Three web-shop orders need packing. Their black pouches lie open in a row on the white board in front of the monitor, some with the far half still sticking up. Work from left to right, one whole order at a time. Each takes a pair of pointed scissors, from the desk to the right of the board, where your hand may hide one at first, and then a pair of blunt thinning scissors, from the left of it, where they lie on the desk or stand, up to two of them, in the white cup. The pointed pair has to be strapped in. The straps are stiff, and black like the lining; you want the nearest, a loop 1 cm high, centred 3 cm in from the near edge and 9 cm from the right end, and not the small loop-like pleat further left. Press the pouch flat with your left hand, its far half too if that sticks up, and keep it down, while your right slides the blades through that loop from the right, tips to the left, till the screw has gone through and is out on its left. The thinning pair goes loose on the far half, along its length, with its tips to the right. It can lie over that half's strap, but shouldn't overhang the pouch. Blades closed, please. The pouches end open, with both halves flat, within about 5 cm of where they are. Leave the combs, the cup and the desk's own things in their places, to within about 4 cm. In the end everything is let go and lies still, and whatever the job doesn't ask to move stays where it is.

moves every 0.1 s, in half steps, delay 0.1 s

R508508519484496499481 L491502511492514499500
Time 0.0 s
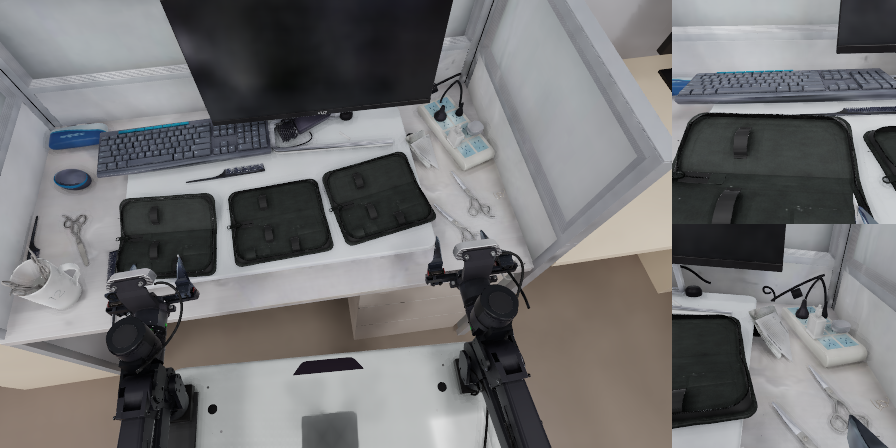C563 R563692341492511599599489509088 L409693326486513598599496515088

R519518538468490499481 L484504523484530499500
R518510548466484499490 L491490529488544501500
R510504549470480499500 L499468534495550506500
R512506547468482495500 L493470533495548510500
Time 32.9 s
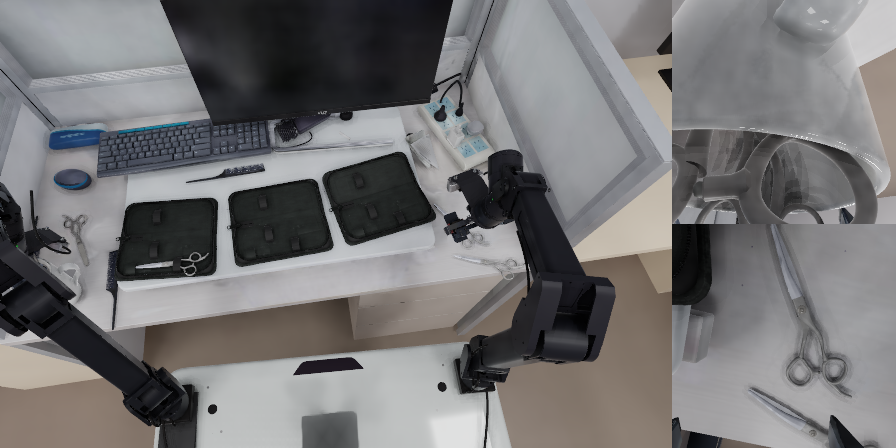C563 R574709353491597522593500537070 L335700317469584456586505449073

R543550508 L500498498498502500460
R533560507 L500498498498502500460
R526556506 L500498500498502498460
R513528509 L500500500500500500460
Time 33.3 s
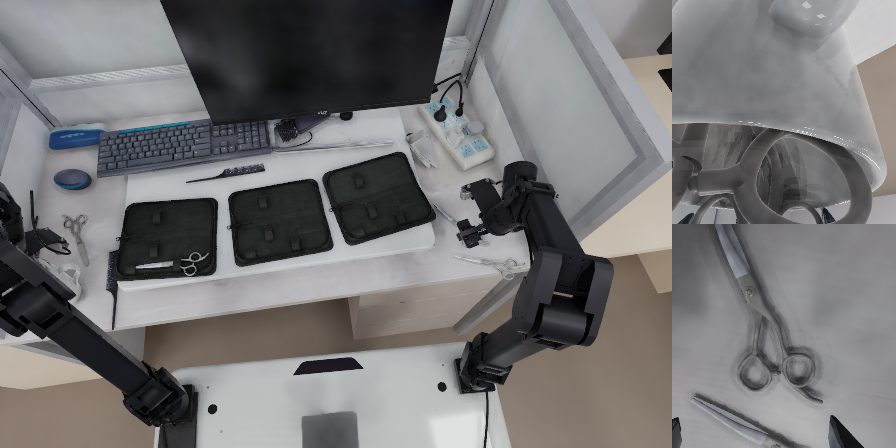C563 R583719354493598520594500535070 L335700316468584456585505448057

R503508508 L502500500500500500460
R498500504 L500500500500500500460
hold
L500496498
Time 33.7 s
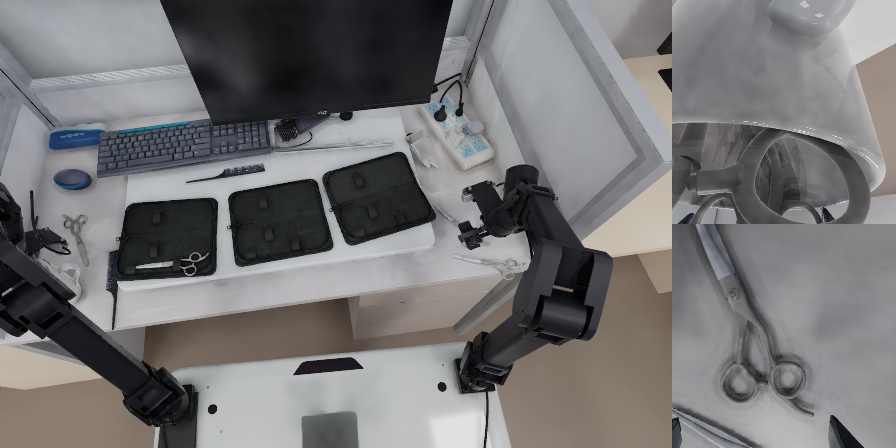C563 R584721355493597521594499535070 L335700316468584456585504448057

L500492498
L499472490504502500490
L497452484510506501490
L496434478514508499490
L496430478514510497490
L497448484510508497490
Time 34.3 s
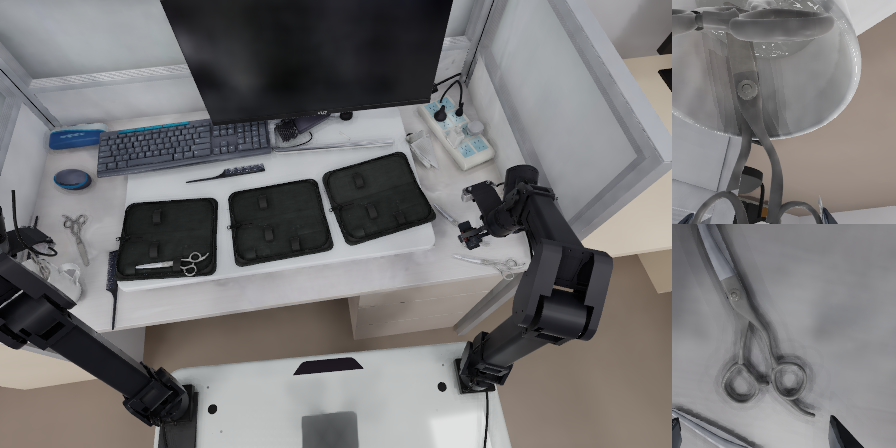C563 R584721355492597522593499535070 L334690313466586462583509446057

L499450484510508497490
L499450486512508497490
L497448484512508499490
L499470492508506499490
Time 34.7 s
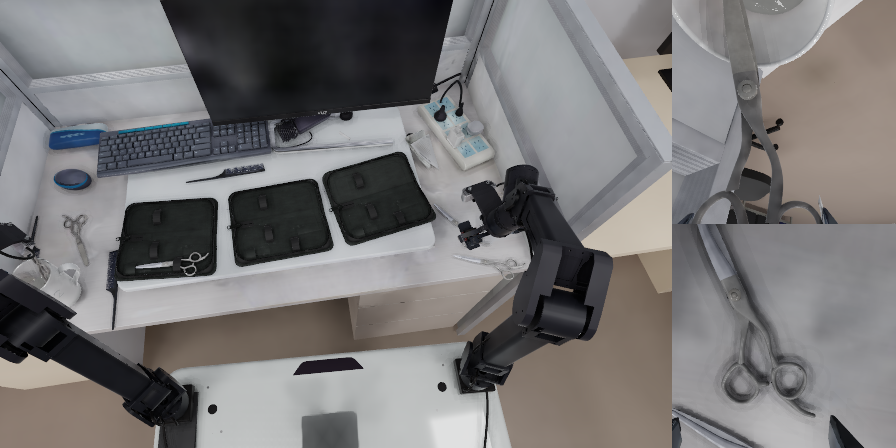C563 R584721355492597522593499536070 L334679309465589469581512443057

L500478496506506497490
L500478498506506497490
L498476496506504499490
L498480496506504499490
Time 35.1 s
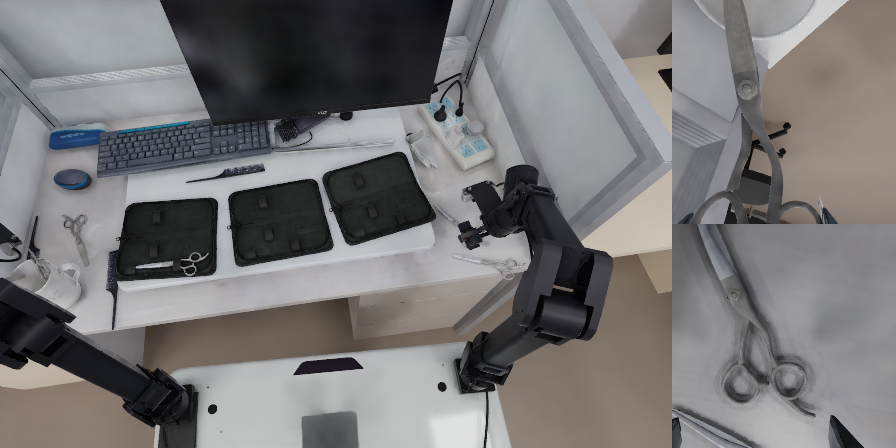C563 R584721355492597522593499536070 L333674307465590473580514441057

L498482498506504499490
L500484498506504499490
L500486500506502499490
L500486500506502499490
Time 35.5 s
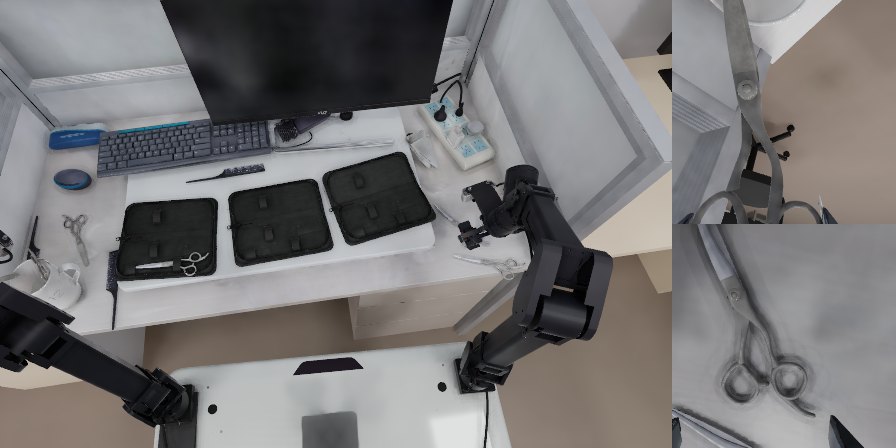C563 R584721355492597521593499536070 L333670306464590476579515440057

L498486500506502499490
L500492502
hold
L499502506
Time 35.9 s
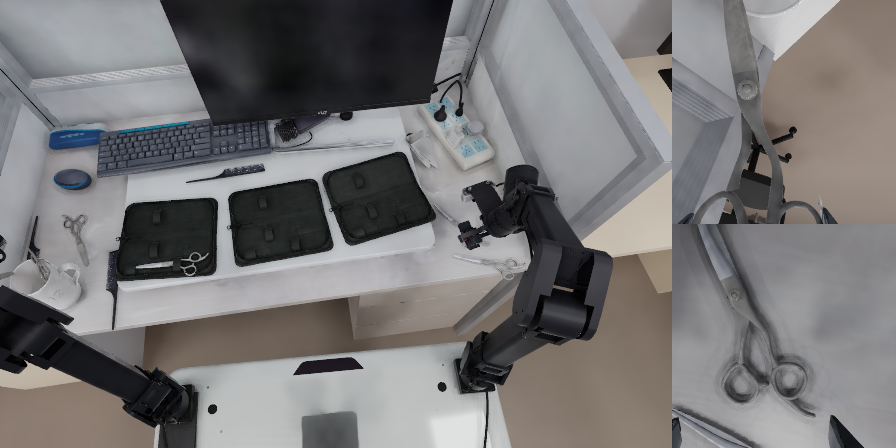C563 R584721355492597521593499536070 L333668305464591478579516440057

L499502506
L499502506
L500504504
L498502502
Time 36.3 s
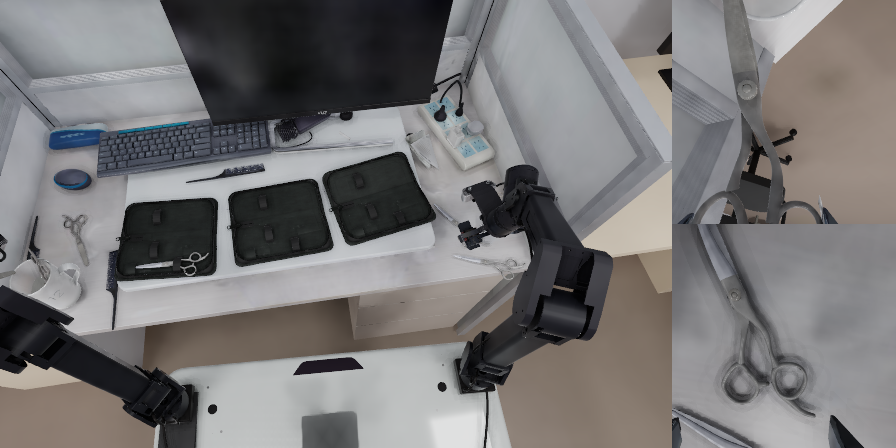C563 R584721355492597521593499536070 L333668305465591479578516440057

hold
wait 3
L518502522507514495490
L534502541513528487490
L545500552520536484490
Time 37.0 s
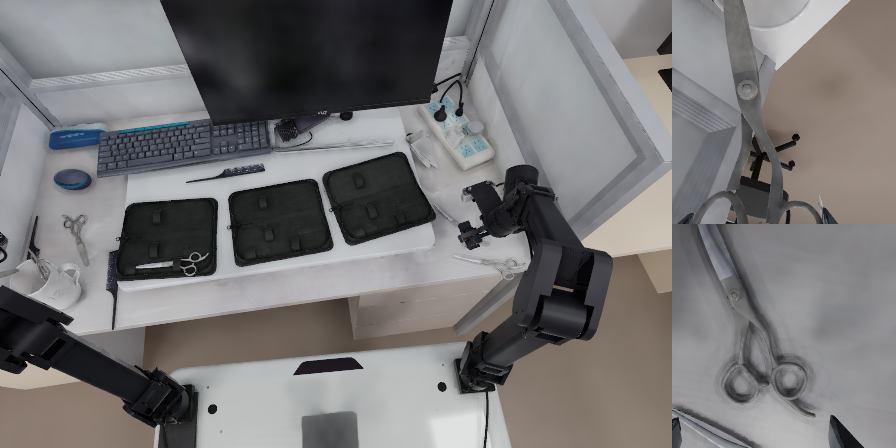C563 R584721355492597521593499536070 L334668307466593483576516437057

L551498555520538482490
L551498555518538482490
L551500553516538479490
L553500553516538477490
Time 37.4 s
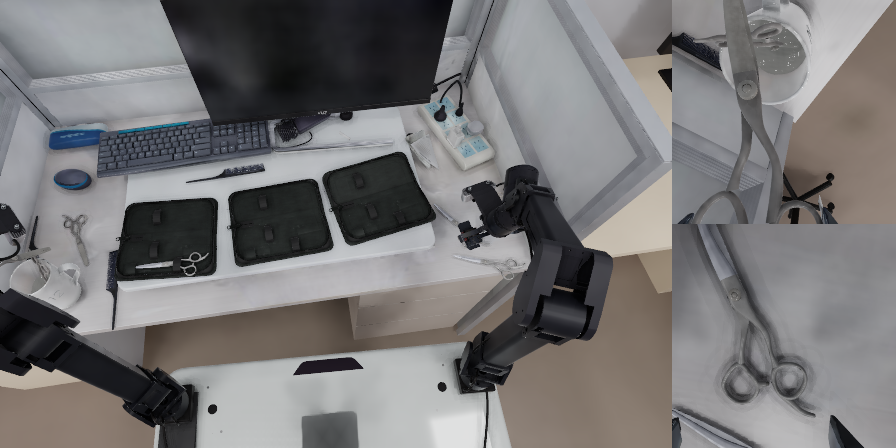C563 R584721355492597521593499536070 L342669317475597500562516423057

L554502551516538477490
L554510551514538477490
L552512551514538477490
L553518553512534477490
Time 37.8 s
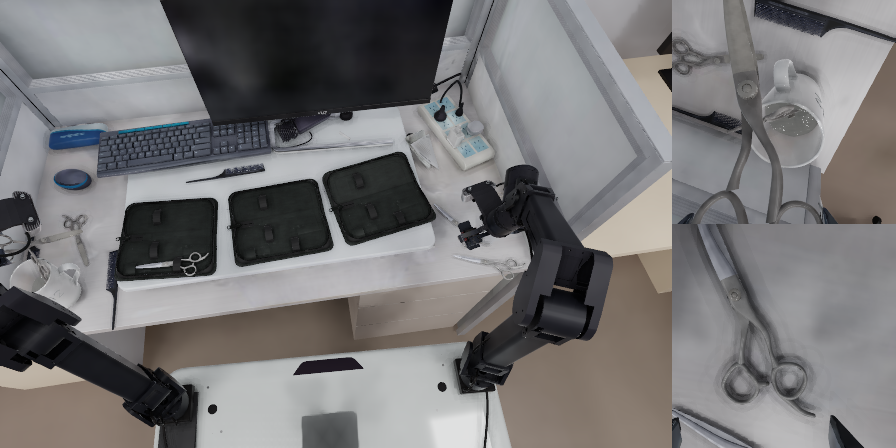C563 R584721355492597521593499536070 L351669327490598514545517412057

L557524555508530477490
L554526551506526478490
L552532547506524480490
L554536547506524480490
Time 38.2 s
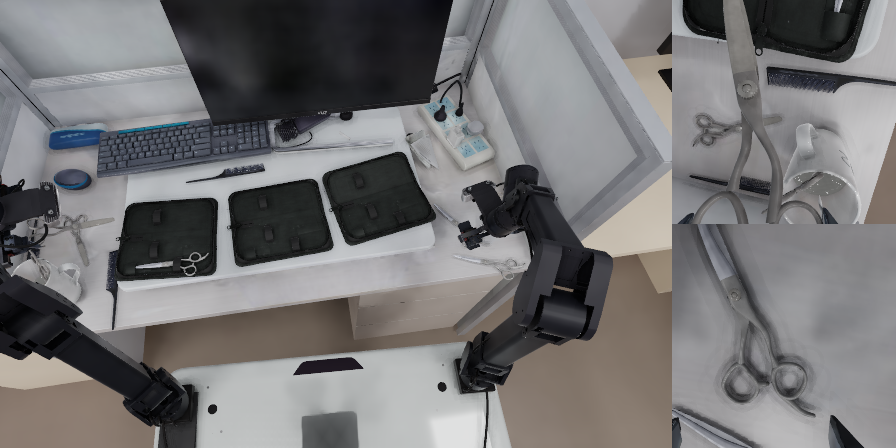C563 R584721355492597521593499536070 L360674337505598519529517406057

L552538551506524480490
L535524535505516486490
L537526536505516486490
L546532542506520482490
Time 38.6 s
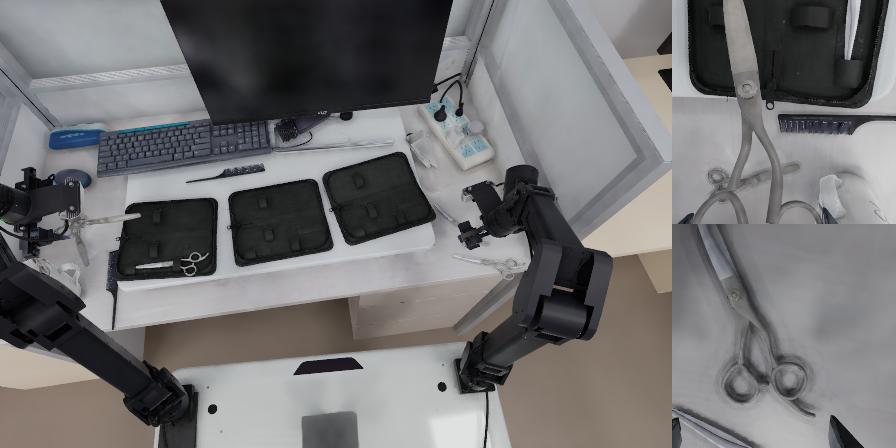C563 R584721355492597521593499536070 L367681345516597520518517403057

L552542549504522480490
L539526534503516484490
L541522532503516484490
L547530538504520482490
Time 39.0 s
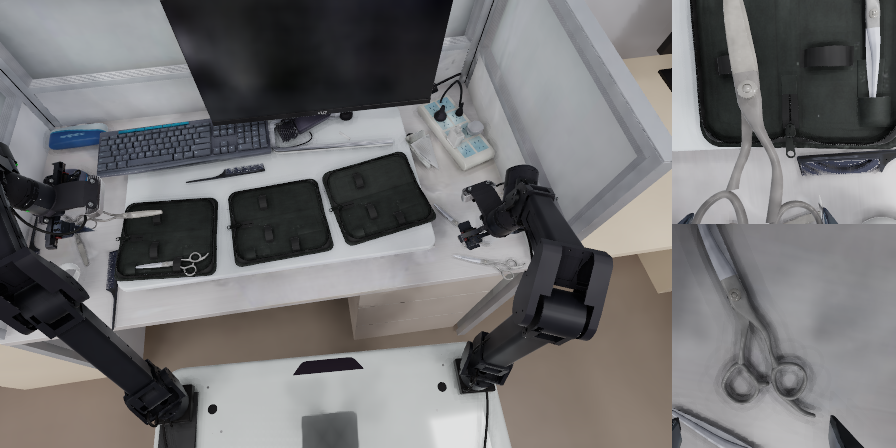C563 R584721355492597521593499536070 L374687352526595519508517402057

L552538547502524480490
L541522536503516484490
L539518534503516484490
L546524540502518482490
